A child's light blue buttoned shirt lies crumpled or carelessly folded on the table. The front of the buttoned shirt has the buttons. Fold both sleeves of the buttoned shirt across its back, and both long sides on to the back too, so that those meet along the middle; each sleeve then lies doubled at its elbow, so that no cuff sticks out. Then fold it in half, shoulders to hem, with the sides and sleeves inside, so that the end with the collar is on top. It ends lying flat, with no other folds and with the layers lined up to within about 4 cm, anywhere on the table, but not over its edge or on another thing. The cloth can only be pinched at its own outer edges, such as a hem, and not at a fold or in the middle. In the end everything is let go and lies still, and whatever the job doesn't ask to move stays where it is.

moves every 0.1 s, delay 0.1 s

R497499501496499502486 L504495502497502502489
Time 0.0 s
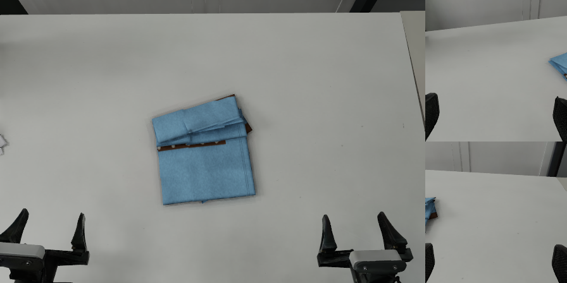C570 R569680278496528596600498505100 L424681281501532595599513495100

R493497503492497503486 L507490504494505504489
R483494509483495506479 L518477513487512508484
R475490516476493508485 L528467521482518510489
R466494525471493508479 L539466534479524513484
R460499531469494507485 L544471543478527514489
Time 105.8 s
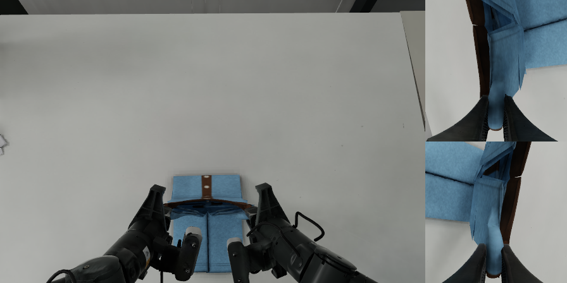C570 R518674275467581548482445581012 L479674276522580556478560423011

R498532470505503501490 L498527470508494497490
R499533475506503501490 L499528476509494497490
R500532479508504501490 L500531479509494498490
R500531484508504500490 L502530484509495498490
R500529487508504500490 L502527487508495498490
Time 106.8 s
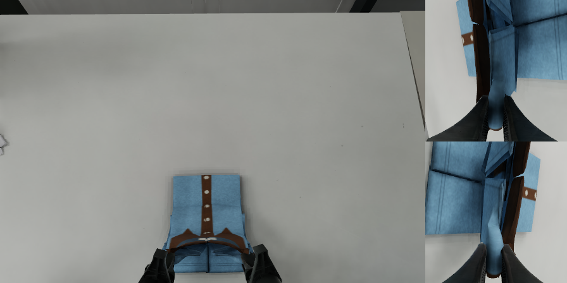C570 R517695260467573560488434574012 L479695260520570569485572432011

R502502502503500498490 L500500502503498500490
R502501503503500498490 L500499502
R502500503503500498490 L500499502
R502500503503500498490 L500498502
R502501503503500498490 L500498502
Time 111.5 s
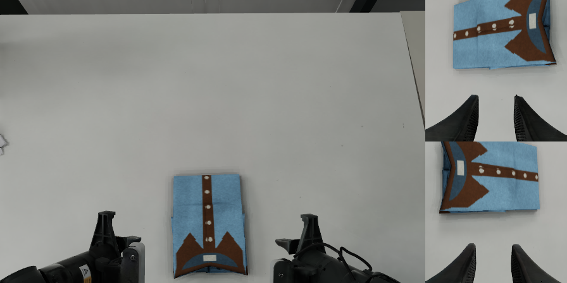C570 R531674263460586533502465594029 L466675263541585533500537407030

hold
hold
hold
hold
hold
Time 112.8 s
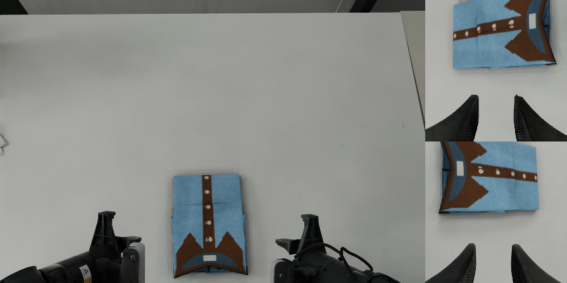C570 R531674263460585533502465594029 L466675263541585533499537407030

done
